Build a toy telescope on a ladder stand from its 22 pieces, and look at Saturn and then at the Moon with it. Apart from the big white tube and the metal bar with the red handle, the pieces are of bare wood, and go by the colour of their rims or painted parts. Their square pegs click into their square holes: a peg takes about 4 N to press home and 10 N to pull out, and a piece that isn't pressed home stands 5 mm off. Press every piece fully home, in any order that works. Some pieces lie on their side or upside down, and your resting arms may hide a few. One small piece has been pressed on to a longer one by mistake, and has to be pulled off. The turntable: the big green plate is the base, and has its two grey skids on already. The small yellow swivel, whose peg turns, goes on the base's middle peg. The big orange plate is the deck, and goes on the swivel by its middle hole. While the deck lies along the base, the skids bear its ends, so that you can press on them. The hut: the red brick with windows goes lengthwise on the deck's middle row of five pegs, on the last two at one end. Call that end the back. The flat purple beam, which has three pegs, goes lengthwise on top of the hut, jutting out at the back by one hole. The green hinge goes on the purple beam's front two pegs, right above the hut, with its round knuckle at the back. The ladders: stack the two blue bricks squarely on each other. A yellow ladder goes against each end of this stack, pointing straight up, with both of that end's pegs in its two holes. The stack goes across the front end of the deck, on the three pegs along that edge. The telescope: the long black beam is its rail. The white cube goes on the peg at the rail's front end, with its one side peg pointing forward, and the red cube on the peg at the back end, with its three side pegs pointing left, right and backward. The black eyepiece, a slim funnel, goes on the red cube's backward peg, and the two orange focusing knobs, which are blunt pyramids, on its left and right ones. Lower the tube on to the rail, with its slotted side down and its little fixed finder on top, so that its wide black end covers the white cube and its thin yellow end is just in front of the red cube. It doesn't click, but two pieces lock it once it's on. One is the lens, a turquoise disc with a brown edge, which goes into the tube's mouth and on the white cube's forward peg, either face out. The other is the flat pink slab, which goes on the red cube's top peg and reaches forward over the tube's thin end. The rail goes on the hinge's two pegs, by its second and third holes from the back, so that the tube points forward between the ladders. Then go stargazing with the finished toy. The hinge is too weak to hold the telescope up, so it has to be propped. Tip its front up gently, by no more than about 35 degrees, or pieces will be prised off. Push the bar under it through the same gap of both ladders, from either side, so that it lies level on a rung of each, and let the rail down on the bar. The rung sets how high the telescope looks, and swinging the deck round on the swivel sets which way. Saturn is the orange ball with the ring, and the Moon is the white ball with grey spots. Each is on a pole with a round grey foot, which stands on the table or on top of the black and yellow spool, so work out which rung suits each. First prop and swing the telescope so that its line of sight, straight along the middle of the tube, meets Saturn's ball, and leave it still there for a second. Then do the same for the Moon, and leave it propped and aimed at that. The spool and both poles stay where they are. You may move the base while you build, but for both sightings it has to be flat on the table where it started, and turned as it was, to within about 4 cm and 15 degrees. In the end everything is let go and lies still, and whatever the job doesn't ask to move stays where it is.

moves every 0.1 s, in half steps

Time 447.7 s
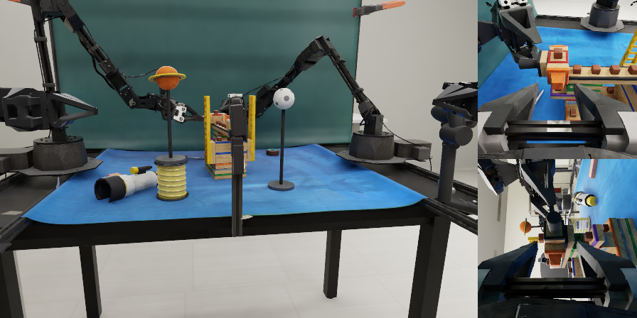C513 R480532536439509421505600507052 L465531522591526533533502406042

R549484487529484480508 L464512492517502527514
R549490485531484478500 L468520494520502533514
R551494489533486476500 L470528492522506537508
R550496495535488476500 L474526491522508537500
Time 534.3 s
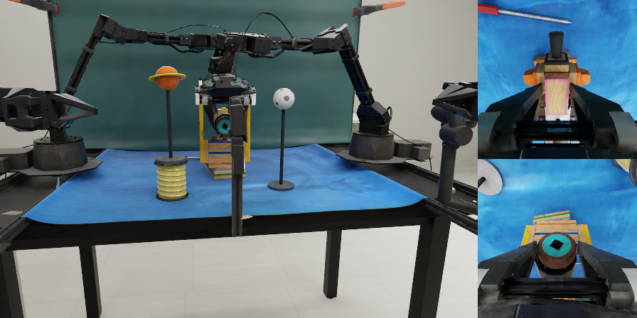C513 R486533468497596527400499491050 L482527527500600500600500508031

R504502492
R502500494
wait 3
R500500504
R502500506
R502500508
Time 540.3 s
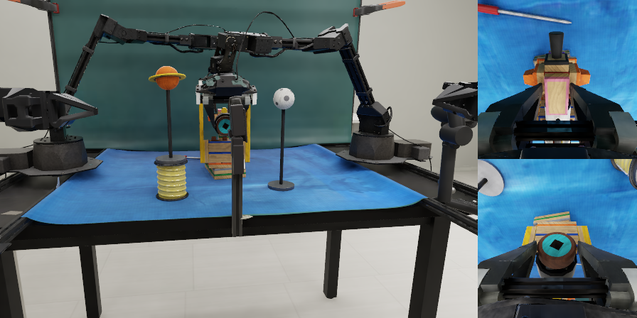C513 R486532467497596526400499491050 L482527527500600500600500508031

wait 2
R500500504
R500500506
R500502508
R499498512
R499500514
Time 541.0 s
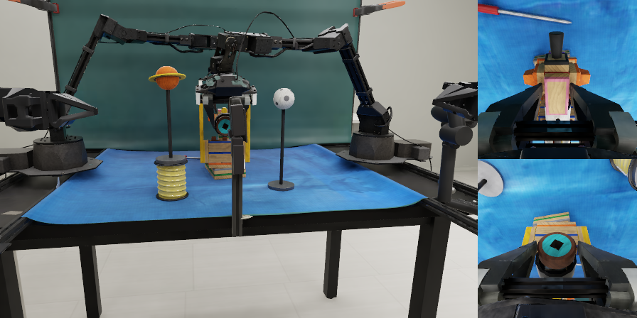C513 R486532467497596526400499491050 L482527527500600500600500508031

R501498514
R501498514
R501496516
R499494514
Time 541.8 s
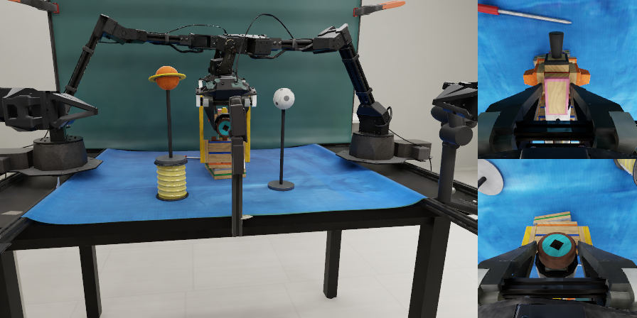C513 R486533468497596526400500490050 L482527527500600500600500508031

R500490506
R500492500
hold
hold
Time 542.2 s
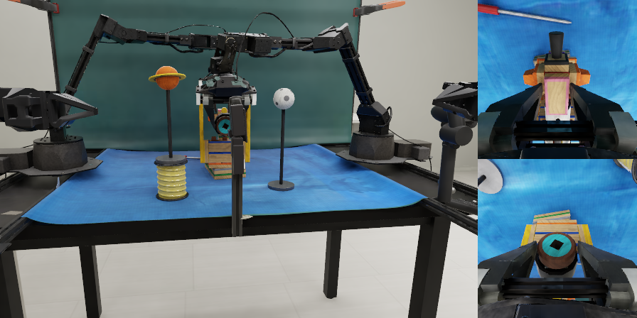C513 R486532468497596526400499491050 L482527527500600500600500508031

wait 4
R502500504
R501500510
R502500508
R500500508
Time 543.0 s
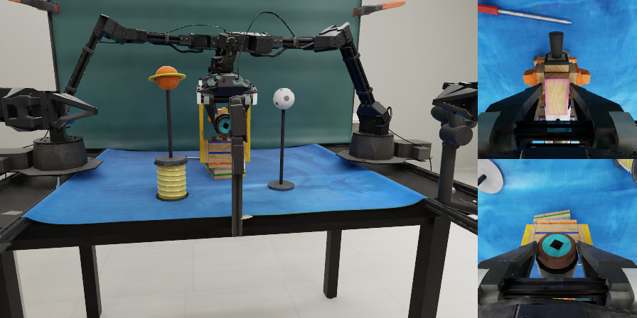C513 R486532469496597526401499490050 L482527527500600500600500508031

R500500508
R500502508
R500502508
R500500506
R500502506
R500502506
R500502508
R498500506
R498500504
R498498506
R498500506
R498500506
R498498506
R498500498
R500502492
R501502488
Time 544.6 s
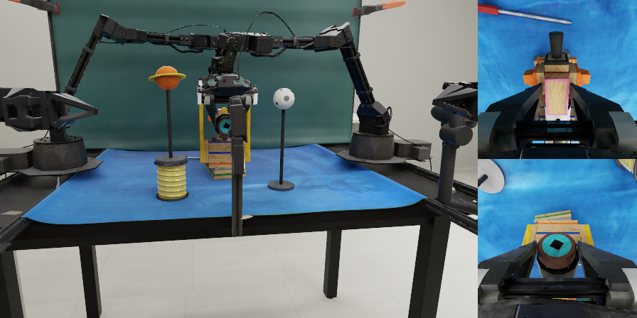C513 R487532469497597526401500490050 L482527527500600500600500508031

R499502484
R499504480
R501506480
R501510480
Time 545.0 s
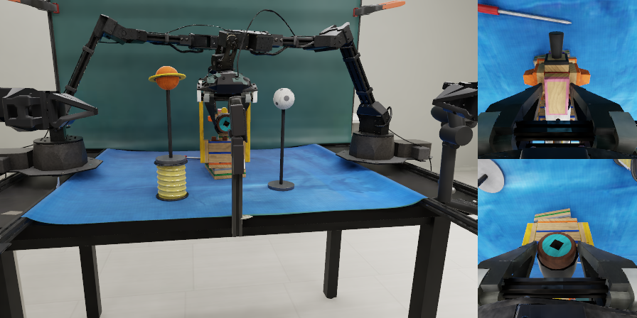C513 R486531469497597526400499491050 L482527527500600500600500508031

R501512480
R501512480
R501514480
R501512480
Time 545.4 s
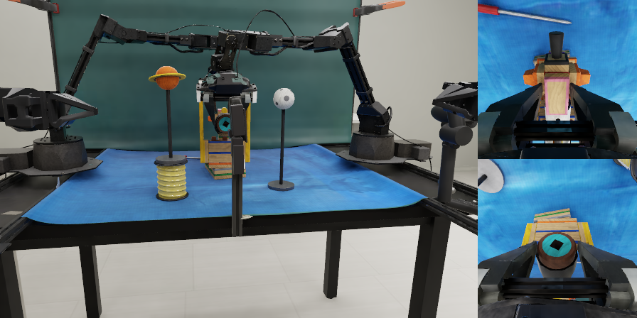C513 R486531469497596526400499491050 L482527527500600500600500508031

R503512482
R505508482
R505504484
R503500486
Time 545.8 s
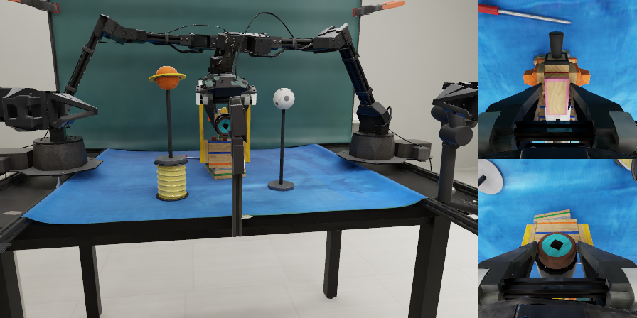C513 R486532468497596527400499492050 L482527527500600500600500508031

R505502486
R502500492
hold
hold
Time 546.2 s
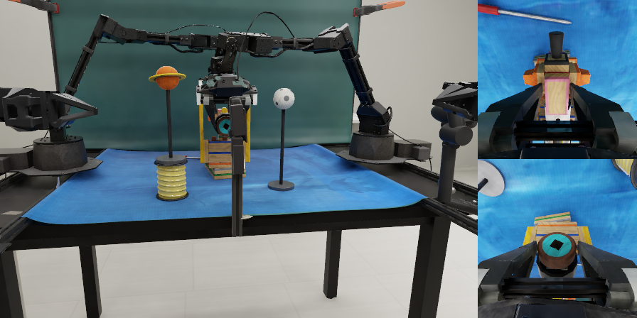C513 R486532467497596526400499491050 L482527527500600500600500508031

hold
R500498502
R500500506
R500500508
R499500512
R501500514
R501498514
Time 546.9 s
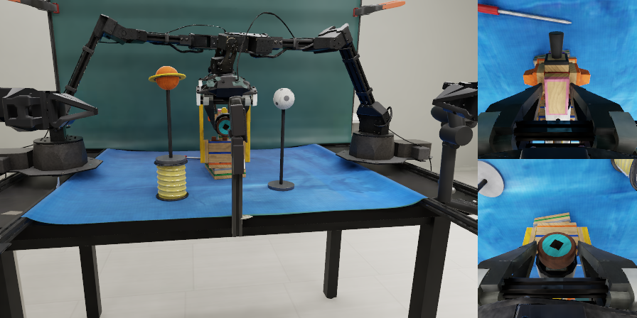C513 R486533467497596526400499490050 L482527527500600500600500508031

R501496514
R501496514
R499496516
R499494514
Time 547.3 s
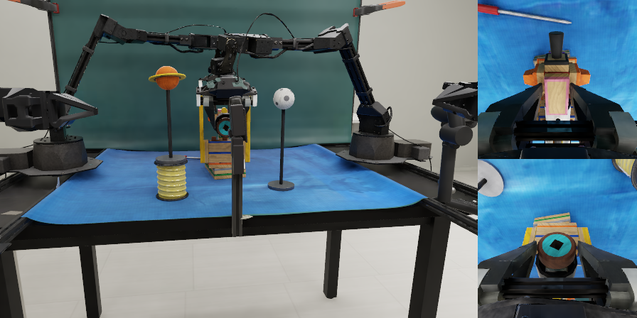C513 R486533467497596526400499490050 L482527527500600500600500508031

R501492512
R501492510
R499492510
R500492506
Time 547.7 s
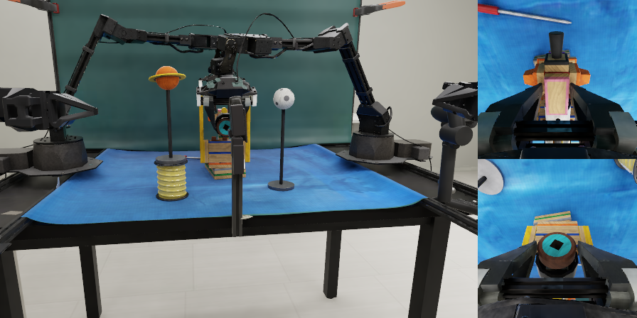C513 R486533468497596526400500491050 L482527527500600500600500508031

R502494504
R500496502
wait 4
R498500504
R499500510
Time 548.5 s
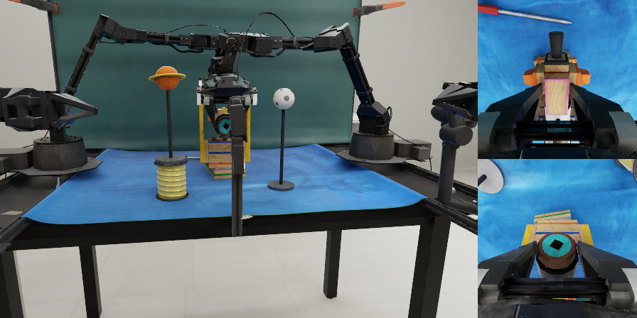C513 R486533469497596526400499490050 L482527527500600500600500508031

R499500510
R497500510
R497500510
R498500508
R498502508
R498500508
R498502508
R498502508
R498500506
R498500508
R498500506
R498500506
R498500506
R498500500
R498500494
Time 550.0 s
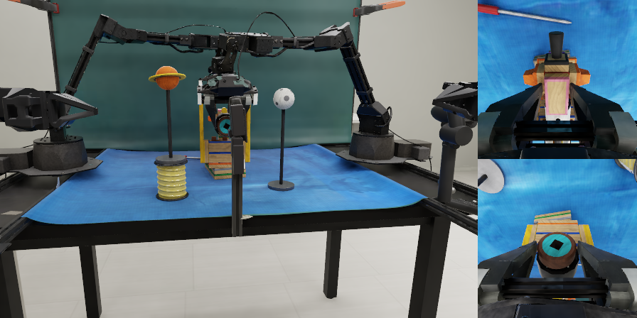C513 R487532469497597526401500490050 L482527527500600500600500508031

R499500488
R499502488
R501506484
R501510478
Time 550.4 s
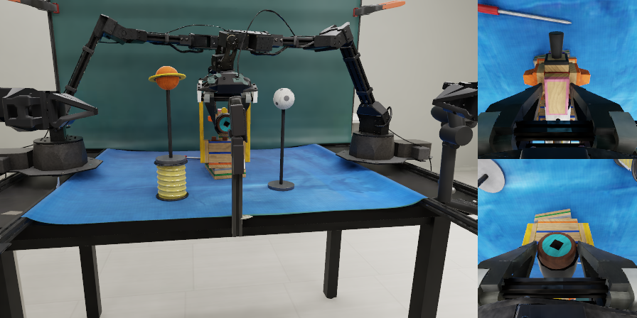C513 R486531469497597526400499491050 L482527527500600500600500508031

R501510480
R501510478
R501512480
R503512480
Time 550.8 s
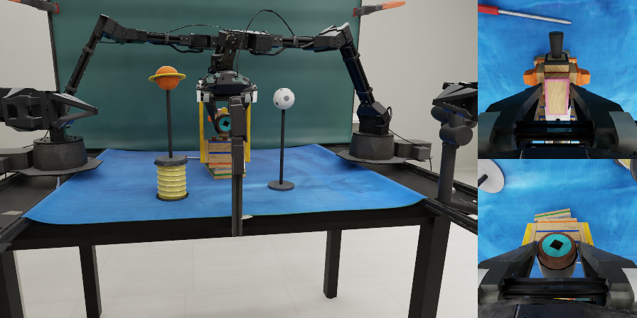C513 R486531469497597526400499491050 L482527527500600500600500508031

R503512480
R503512478
R503510480
R505508482
